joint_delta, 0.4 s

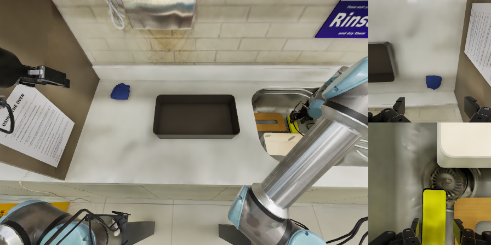R joints 50 -43 96 -142 -91 -40, 578 -618 58, -1 0 -100, 0 100 0, 55. L joints 71 -127 113 -103 -82 -16, 374 358 590, 47 -1 -88, 2 100 0, 87. Camera 77 -1 932, 48 3 -88, 3 -100 -1

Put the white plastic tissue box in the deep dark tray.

R504470491571474505501 L500500500500500500501
